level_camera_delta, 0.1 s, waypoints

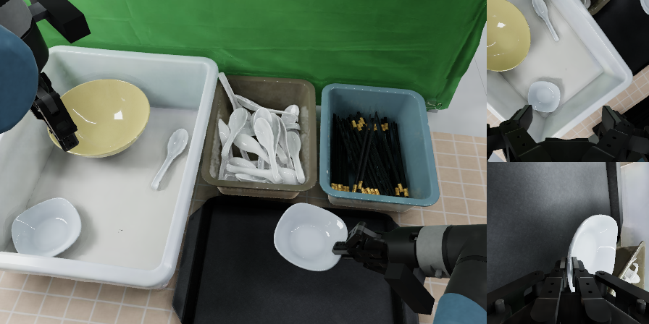R 178 709 305, -62 72 32, -63 -70 33, 6. L -254 440 370, 2 100 -1, 67 -1 -74, 85. Camera 792, 0 82 57, 100 0 0

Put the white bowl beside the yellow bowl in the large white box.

R423423512500456499494 L500500500
